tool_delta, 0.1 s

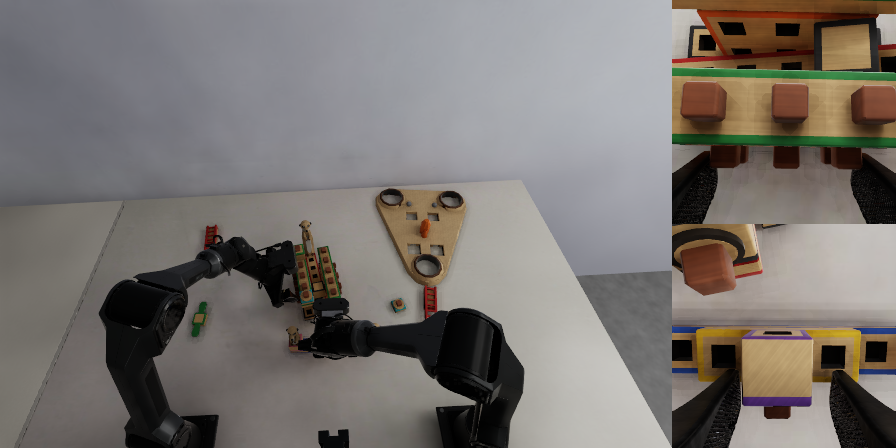R -22 837 284, 0 97 26, 100 -1 2, 51. L -140 819 441, 48 87 11, 22 0 -98, 77. Camera 887, -2 79 62, 100 3 0

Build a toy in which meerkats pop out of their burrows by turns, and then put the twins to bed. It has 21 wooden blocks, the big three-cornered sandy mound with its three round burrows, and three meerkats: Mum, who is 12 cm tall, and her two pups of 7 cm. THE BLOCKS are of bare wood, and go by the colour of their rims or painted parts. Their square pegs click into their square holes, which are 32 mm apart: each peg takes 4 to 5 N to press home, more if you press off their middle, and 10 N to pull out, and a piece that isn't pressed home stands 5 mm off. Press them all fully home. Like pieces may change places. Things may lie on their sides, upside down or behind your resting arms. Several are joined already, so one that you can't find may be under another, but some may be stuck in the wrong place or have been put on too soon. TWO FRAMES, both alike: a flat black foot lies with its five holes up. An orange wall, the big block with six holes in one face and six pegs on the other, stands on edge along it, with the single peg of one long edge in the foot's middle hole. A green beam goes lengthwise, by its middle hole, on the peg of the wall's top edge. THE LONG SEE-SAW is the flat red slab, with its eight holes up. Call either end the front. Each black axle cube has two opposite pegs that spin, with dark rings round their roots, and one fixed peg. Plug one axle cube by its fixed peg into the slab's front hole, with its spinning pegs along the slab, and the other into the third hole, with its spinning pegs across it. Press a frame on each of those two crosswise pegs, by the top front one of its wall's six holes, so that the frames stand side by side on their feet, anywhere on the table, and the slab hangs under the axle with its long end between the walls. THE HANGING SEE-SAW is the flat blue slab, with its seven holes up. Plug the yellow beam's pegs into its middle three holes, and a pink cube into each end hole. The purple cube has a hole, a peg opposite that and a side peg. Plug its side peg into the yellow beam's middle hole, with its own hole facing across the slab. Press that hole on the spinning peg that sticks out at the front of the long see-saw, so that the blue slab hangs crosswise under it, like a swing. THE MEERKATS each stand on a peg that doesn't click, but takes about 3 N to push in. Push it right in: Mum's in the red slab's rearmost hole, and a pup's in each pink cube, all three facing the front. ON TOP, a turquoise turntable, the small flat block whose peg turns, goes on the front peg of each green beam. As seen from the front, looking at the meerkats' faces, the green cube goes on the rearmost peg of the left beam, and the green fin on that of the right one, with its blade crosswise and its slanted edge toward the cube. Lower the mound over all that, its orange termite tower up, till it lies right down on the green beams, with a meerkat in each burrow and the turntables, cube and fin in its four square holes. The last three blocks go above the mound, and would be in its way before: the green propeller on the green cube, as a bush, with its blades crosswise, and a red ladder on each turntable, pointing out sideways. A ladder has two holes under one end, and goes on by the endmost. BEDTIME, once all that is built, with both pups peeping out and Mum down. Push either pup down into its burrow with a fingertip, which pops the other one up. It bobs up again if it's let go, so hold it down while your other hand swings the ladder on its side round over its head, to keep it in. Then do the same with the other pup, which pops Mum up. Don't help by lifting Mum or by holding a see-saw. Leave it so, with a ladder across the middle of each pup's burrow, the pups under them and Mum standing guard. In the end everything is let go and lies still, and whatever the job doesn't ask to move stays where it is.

R501501500500500500459 L500500500500500500459
